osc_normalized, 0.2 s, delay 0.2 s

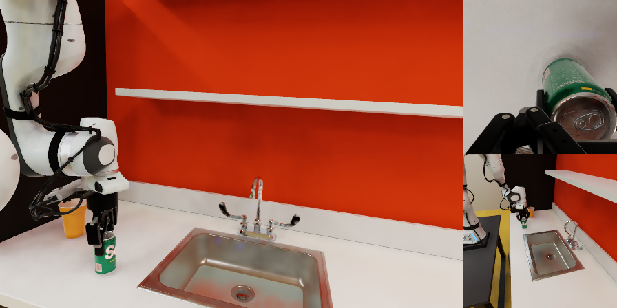R 420 130 177, 0 0 -100, 94 35 0, 57. Camera -95 -358 559, 95 27 -17, 28 -96 6

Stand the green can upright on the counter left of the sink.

[0.000, 0.000, 0.000, 0.002, 0.004, 0.003, -1.00]
